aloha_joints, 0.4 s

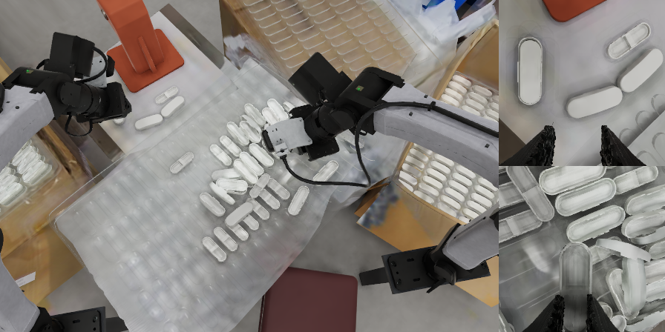R joints 38 98 77 -51 -11 -64, 278 -142 121, 10 33 -94, 97 19 17, 18. L joints -20 117 93 -44 8 -20, 440 210 92, 30 -26 -92, -9 -97 24, 33. Camera -1 0 830, 33 -6 -94, -17 -99 0
[-0.357, 2.037, 1.621, -0.760, 0.138, -0.342, 0.35, 0.658, 1.716, 1.338, -0.897, -0.200, -1.110, 0.19]

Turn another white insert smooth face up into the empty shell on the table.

[-0.361, 1.919, 1.515, -0.691, 0.495, -0.574, 0.44, 0.698, 1.580, 1.093, -0.381, -0.246, -1.144, 0.14]
